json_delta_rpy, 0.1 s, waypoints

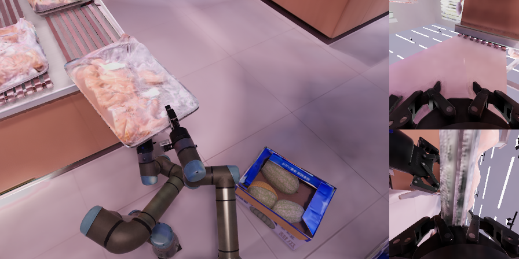R 248 585 738, 17 99 0, -7 1 100, 65. L 146 677 698, 27 66 70, -88 46 -10, 87. Camera -21 -76 1600, 30 50 -82, 85 -52 -1

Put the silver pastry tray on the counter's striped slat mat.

{"right": {"position": {"x": -0.7, "y": -7.1, "z": -3.2}, "rotation": {"roll": 0.0, "pitch": 0.1, "yaw": -0.8}, "grip": 1.00}, "left": {"position": {"x": 0.2, "y": -0.6, "z": 6.7}, "rotation": {"roll": 0.1, "pitch": -0.4, "yaw": -0.2}, "grip": 0.99}}
